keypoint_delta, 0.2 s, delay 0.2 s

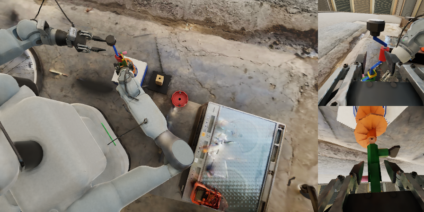R -206 956 352, -25 70 67, -94 -1 -34, 48. L -251 752 356, 98 20 -9, -8 -6 -100, 41. Camera 1253, 0 99 11, 100 0 0

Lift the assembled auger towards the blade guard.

R500502503502500499502501499 L500500500500500495500500504
